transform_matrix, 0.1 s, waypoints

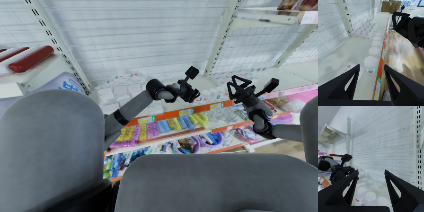R 462 -278 182, 58 65 48, 74 -67 2, 68. L 477 -124 111, 45 -80 -39, -87 -49 2, 63. Base. Camera 64 62 434, 69 -1 -72, -1 -100 1
right matrix: -0.342 0.739 0.580 0.462 -0.344 -0.673 0.655 -0.278 0.874 0.024 0.485 0.182; gripper: 0.068
left matrix: 0.207 -0.870 0.448 0.477 -0.334 -0.493 -0.803 -0.124 0.919 0.016 -0.393 0.111; gripper: 0.063
base: 0.000 0.000 0.000

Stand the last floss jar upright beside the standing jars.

right matrix: -0.359 0.744 0.563 0.461 -0.345 -0.667 0.661 -0.277 0.867 0.043 0.496 0.184
left matrix: 0.207 -0.870 0.448 0.478 -0.334 -0.493 -0.803 -0.122 0.919 0.016 -0.393 0.126; gripper: 0.064
